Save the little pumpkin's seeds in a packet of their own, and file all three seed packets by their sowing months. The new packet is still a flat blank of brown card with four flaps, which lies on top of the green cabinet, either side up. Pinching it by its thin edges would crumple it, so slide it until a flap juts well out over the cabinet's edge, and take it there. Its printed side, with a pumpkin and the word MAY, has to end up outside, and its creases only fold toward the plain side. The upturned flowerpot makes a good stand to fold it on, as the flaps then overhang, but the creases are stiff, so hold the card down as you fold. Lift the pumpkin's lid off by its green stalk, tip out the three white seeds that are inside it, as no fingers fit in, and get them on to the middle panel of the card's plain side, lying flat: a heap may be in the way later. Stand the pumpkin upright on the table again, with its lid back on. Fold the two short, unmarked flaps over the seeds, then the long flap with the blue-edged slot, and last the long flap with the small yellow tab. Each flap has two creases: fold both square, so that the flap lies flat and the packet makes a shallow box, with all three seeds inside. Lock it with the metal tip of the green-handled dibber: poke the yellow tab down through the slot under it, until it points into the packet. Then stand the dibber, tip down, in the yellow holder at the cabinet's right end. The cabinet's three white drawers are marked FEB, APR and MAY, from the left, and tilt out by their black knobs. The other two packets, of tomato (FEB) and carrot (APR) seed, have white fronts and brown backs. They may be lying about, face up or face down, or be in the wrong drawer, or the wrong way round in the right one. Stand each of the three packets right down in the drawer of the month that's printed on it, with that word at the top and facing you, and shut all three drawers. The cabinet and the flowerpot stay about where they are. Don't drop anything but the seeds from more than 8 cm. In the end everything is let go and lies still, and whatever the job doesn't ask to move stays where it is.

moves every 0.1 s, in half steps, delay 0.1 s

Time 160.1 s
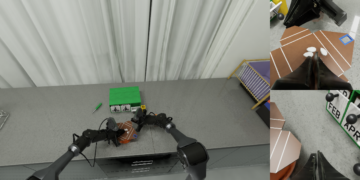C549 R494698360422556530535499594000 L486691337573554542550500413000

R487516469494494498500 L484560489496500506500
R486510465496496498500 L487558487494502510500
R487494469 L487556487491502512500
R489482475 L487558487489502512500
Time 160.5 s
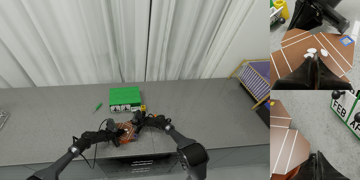C549 R493700357423557529535499594000 L486691337575550544550502413000

R489474477496494500500 L487558487489500512500
R487470475498492500500 L487558485489500512500
R487472473498492498500 L487558487489502514500
R489474473500492498500 L487558485489502514500
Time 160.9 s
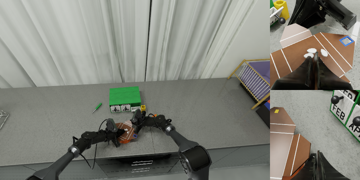C549 R492696356423557530537501593000 L486691337575550544550502413000

R489476473500492498500 L487556485489502514500
R491478476500492498500 L487558487489502514500
R491478478500492498500 L487558487489502514500
R491478480500492498500 L487556487489502514500
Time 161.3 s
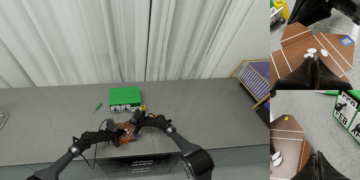C549 R491691353423556530537501593000 L486691337575550544550502413000

R491480482500492498500 L487556487489502514500
R491480482498494498500 L487558487489502514500
R489486481498494498500 L487558487489502514500
R485490479 L487558487489502514500
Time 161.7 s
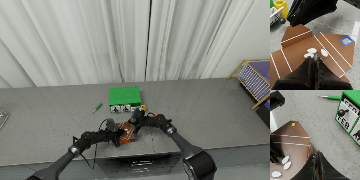C549 R490687351422556529536501593000 L486691337575550544550502413000

R485498481500494496500 L487556487489502514500
R487504481 L487556487489502514500
R491512486 L487558487489502514500
R493516488 L487558487489502514500
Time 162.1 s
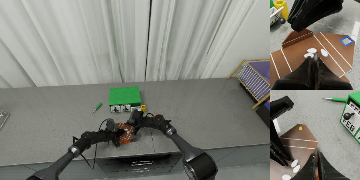C549 R488686349422556527534502594000 L486691337575550544550502413000

R495524488 L487556487489502514500
R495530488 L487556487489502514500
R496526490 L487556487489502514500
R500528492 L487558487489502514500
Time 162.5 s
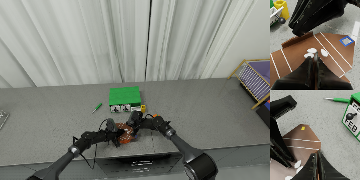C549 R487687347422556528534501594000 L486691337575550544550501413000

R504530494 L487558487489502514500
R504534494 L487556487489502514500
R506536494 L487558487489502514500
R506536494 L487556487489502514500
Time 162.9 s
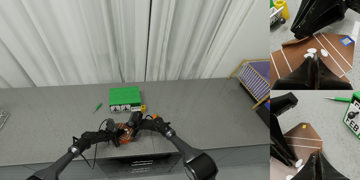C549 R487688347421555528534501594000 L486691337575550544550501413000

R504532494 L487558487489502514500
R504528496498498494500 L487558487489502514500
R504526496496498494500 L487556487489502514500
R504526496496498494500 L487556487489502514500
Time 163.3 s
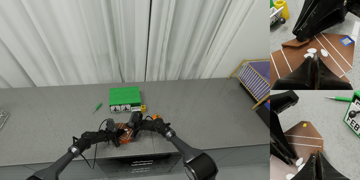C549 R487689347421555528534500594000 L486691337575550544550501413000

R502524496 L487556487489502514500
R502520498 L487558487489502514500
R502516498 L487558487489502514500
R500514498 L487556487489502514500
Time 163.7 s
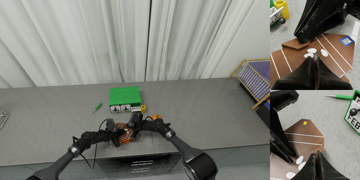C549 R487690346421555528534501594000 L486691337575550544550501414000

R500514498 L487556487489502514500
R502512500 L487558487489502514500
R500512500 L492528492489502514500
R500512500 L500500494489502514500
R502512500 L500500496491502514500
R494486498 L496476492496500510500
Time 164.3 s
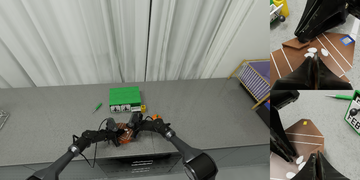C549 R487690346422556528534501594000 L486691337573554542550500414000

R488462495 L497448486
R471472485494500490500 L486452459500502500500
R453484472493498484500 L477462435
R453486474495500488500 L475482435504504498500
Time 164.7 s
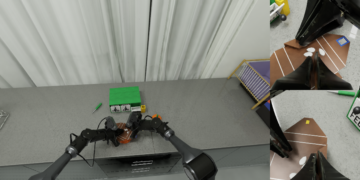C549 R485690344425562525532501595000 L484686334571557542551499414000

R470498491498502494500 L469496433504502498500
R486500505 L465500428
R493494514508506504500 L471498439
R499510514508506504500 L484524461502502498500
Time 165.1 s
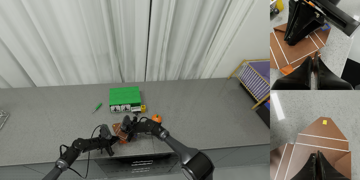C549 R481693340429567520529503596000 L479685322572555542550500414000

R505526512504506504500 L491554482
R512542507502504504500 L496574496
R518558505 L498578508
R518554505498506498500 L498556510
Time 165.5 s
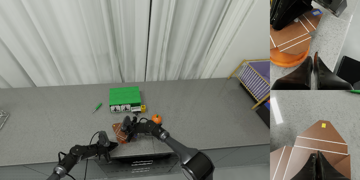C549 R480693340425563523529500596000 L477693318573554541549500413000

R518552505496506494500 L500530504
R516552505494506490500 L508510510
R518552505492506490500 L513506517
R518552505492506490500 L519502523
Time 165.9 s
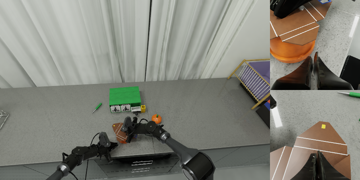C549 R480693340424560524529499596000 L477698320572555543551501414000

R518552503492506490500 L521496527
R518552503492506490500 L519484517500506498500
R518552505492506490500 L518472507500508498500
R518552505492506490500 L516466499498508498500
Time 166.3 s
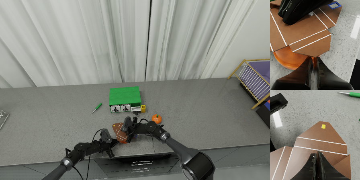C549 R480693340424560524529499596000 L478697325571555544552501415000

R518552503492506490500 L514464493498508498500
R518552505492506490500 L516464493498508498500
R518552505492506490500 L516462495500508496500
R518552503493506488500 L516464497502508496500
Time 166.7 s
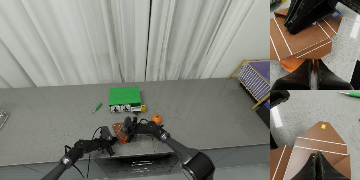C549 R480693340424560524529499596000 L478694327571556544552500415000

R518552503492506490500 L516464497502508498500
R518552505492506490500 L514464499502506498500
R518552505492506490500 L514462501502506498500
R518552503492506490500 L514460503502504496500
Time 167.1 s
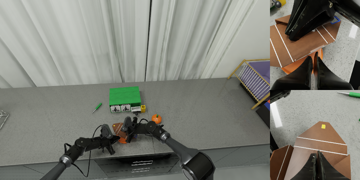C549 R480693340424560524529499596000 L479691327571556542551500414000

R518552503492506490500 L512460503502504496500
R518552503492506490500 L514468507
R518552503493504488500 L513472513
R518552503493504488500 L515482515
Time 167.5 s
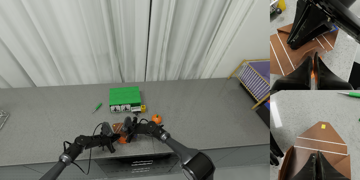C549 R480693340424560524529499596000 L480687328572555542550499414000

R516552503492506490500 L515492515
R516552503492504490500 L513502513
R518552503492504490500 L513506515
R518552503492506490500 L513508513
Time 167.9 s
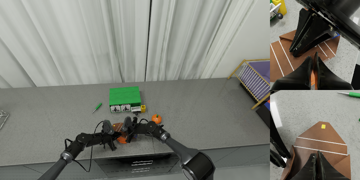C549 R480693340424560524529499596000 L482686330573554541550499413000

R518552503493506488500 L513510513
R518552503493504488500 L510506510
R518552505492506490500 L504510506
R518552503492504490500 L502512502
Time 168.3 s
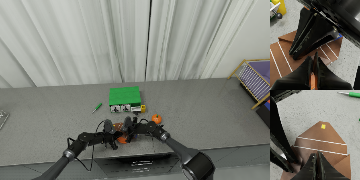C549 R480693340424560524529500596000 L483688332573554541550499413000

R518552503492504490500 L500516500
R518552503492504490500 L496522498
R518552503492506490500 L496520498
R518552503492506490500 L498518498
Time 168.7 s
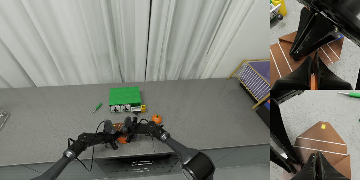C549 R480693340424560524529499596000 L483688332574552542550500413000

R518552505492506490500 L498518496
R518552503492506490500 L498518496
R518552503493504488500 L496518496
R518552503493504488500 L496518498
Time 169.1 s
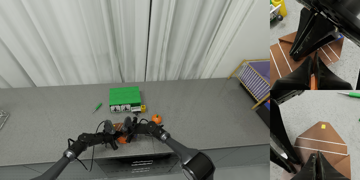C549 R480693340424560524529499596000 L484688332574552543550500413000

R516552503492506490500 L496518496
R516552503492506490500 L498516496
R518552503492506490500 L498516496
R510524506492506490500 L498516496
R502494508492506490500 L496516498
R502494508492506490500 L496516498
R506470506496504494500 L496516496
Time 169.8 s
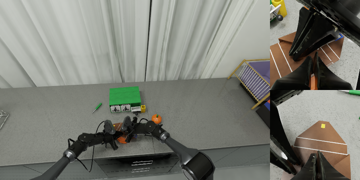C549 R480693340426563523531500595000 L484688332574552543550500413000

R510440504 L498516496
R534446492502504504500 L500496504
R559450483506506510500 L500474510
R559456485511506513500 L499468512498500504500
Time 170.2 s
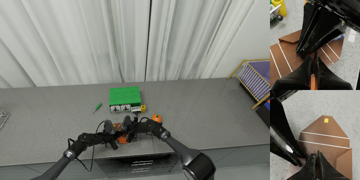C549 R483691338429568519530504595000 L483688332574553542550500413000

R561462481509504514500 L497480532498502506500
R563466475509504516500 L492486552500502504500
R555468478507504514500 L492490554
R557472475507504514500 L497498532
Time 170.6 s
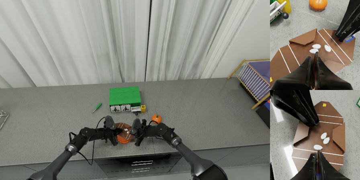C549 R495690334427564522531502595000 L482689338571558541550499413000

R563474473507504514500 L501502514
R555478476505504514500 L504496504506502498500
R531504487505504512500 L500512500
R512532497503502512500 L494528496
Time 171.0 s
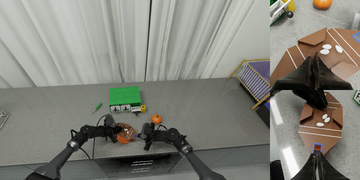C549 R505690329425561525532501595000 L482691341571557541550500413000

R500552504502502510500 L488544493
R493560514502504508500 L484558491
R493538518502506506500 L486556489
R493514514502506506500 L487554487494502508500
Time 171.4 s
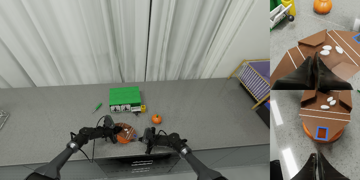C549 R506699328424560525531500595000 L482691341574552543550501413000

R481494513500502508500 L489554487490502510500
R469488515498500508500 L489554487490502510500
R461486518498500508500 L487554487490500510500
R457478522500502508500 L486554489489500512500
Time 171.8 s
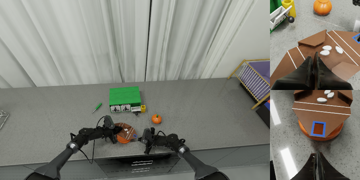C549 R505702329425560526532499595000 L482691341575550544549502413000

R467464519500502510500 L486554489489500512500
R477454515500502510500 L489554487488500509500
R485446511498502510500 L489554487488500509500
R488444505500500508500 L489554487487500511500
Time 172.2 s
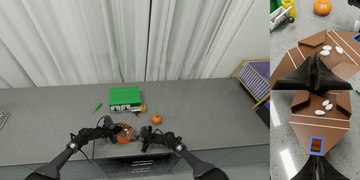C549 R501700331424560527533500594000 L482691341575550544549502413000

R478436505500498508500 L489554487487500511500
R468428507502498508500 L489554487490500510500
R464424510502498508500 L487554487489500512500
R462424510502498508500 L487554487489502512500
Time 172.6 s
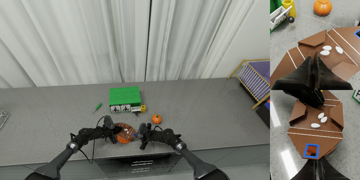C549 R499695333425560527534501594000 L482691341575550544550502413000

R461432514502500508500 L487554487489502512500
R459440516502500508500 L489554487489502512500
R463456516502500506500 L487554487489500512500
R469468517502502506500 L487554487489500512500
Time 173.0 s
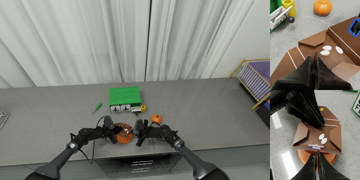C549 R494688335424559526533501594000 L482691341575550544550502413000

R473476517502502506500 L489554487489502512500
R475480519504504506500 L489554487489502512500
R477482519504504506500 L489554487489502512500
R479482521504504506500 L489554487489502512500
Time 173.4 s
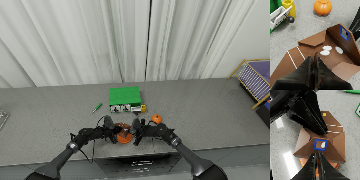C549 R491688335423560524531502595000 L482691341575550544550502413000

R481484519504504508500 L489554487489502512500
R483484519504504508500 L489554487489502512500
R483486519504504508500 L489554487489502512500
R483490519504506506500 L489554487489502512500
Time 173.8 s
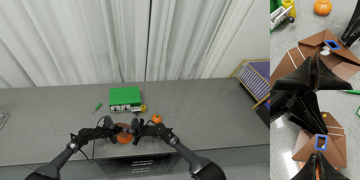C549 R489689336423560524531502595000 L482691341575550544550502413000

R483492517504506506500 L489554487489502512500
R485494515504506506500 L489554487489502512500
R491498514502504506500 L489554487489502512500
R495504512502504504500 L489554487489502512500
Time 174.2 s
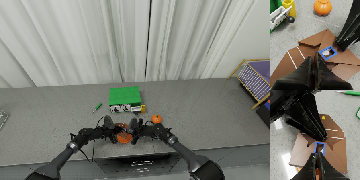C549 R487689337423558525531501595000 L482691341575550544550502413000

R500508508 L489554487489502512500
R502514506 L489554487489502512500
R502514504 L489554487489502512500
R502514504 L489554487489502512500
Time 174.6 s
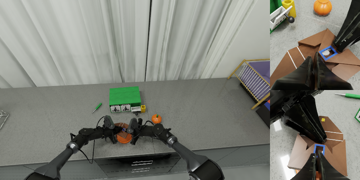C549 R487689337422556526531500595000 L482691341575550544550502413000

R504514504 L489554487489502512500
R504514504 L489554487489502512500
R504514504 L489554487489502512500
R504512506 L489554487489502512500
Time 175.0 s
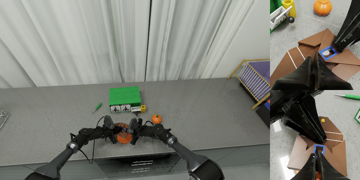C549 R486689337421556526531499595000 L482691341575550544550502413000

R504512504 L487554487489502512500
R504512506 L489554487489502512500
R504514506 L489554487489500512500
R502496506 L494524492489500512500
R498480508 L502494496489500512500
R506472504 L496468502489502512500
R514464499 L490444504494502508500
R512478499 L465448514498506502500
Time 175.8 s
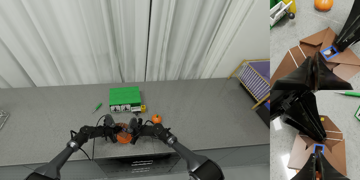C549 R487689337423559526532501595000 L481690342571557541550500413000

R508492502 L447454526502512498500
R504494504504502506500 L447464526506512498500
R506508502502502506500 L445474528506514498500
R510522502 L441476529506516498500
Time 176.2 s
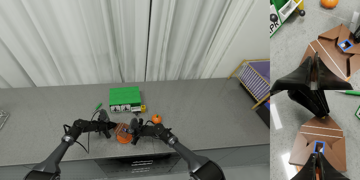C549 R488689337423558525532501595000 L472687346572559537547498412000

R512526503 L451476524506514496500
R514540501 L471502511506512496500
R518556499 L492524500506508496500
R518556499496504496500 L504518494506506496500
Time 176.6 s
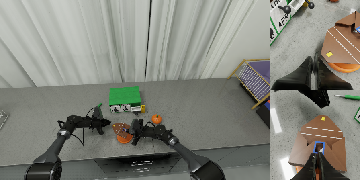C549 R488689337420554527531499595000 L463691350573559533542499409000

R518552499494504494500 L508516494506502494500
R518552501490504490500 L508514498506500494500
R518552499490504490500 L510516498506500494500
R518552501490504490500 L510508498506502494500
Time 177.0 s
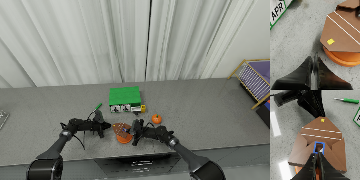C549 R488689337419551528531498595000 L463698349574559532541499409000

R518552501490504490500 L510494498504502494500
R518552499490504490500 L510482498504502494500
R518552499490504490500 L518476495504502494500
R518554499490504490500 L524474491504502494500
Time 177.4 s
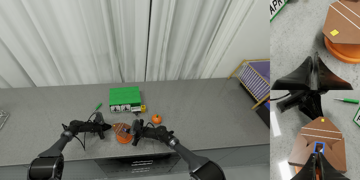C549 R488689337419551528531498595000 L463702349573559533541500409000

R518554499490504490500 L529474487504502494500
R518552501491504488500 L531470487504502494500
R518552499491504488500 L529466487506502492500
R518552501488506489500 L529464487506502492500
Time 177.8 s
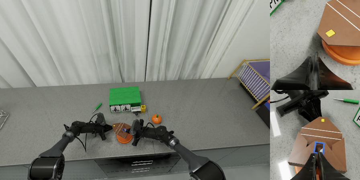C549 R488689337418551528531498595000 L465703348573560533541499409000

R518552499490504490500 L527462489506504492500
R518552499490504490500 L522462491506504494500
R518552499488504489500 L518464493506504494500
R518552499491504488500 L514464495506502494500
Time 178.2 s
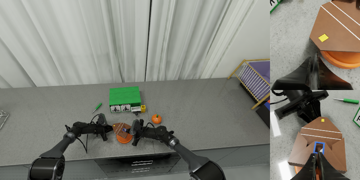C549 R488689337418551528531498595000 L467703347573560532541499409000

R518552501490504490500 L514464495506502494500
R518552501490504490500 L514464495506502494500
R518552499488504489500 L514464495506504494500
R518552499491504488500 L510470494504502494500
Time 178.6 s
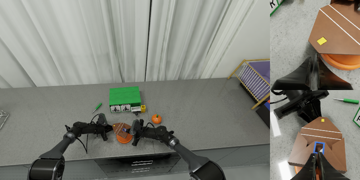C549 R488689337418551528531498595000 L468702347573559533541500409000

R518552501488504489500 L508480494502502494500
R518552501490504490500 L506486496
R518552501490504490500 L504494498
R518552501488504489500
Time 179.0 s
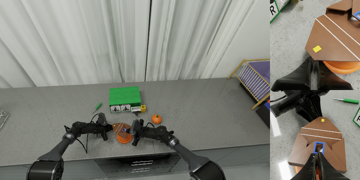C549 R488689337418551528531498595000 L469699347575557534541500409000

R518552499490504490500
R518552499488504489500
R518552501488504489500 L502488500
R518552501488504489500 L504476500
R518552499490504490500 L506466500
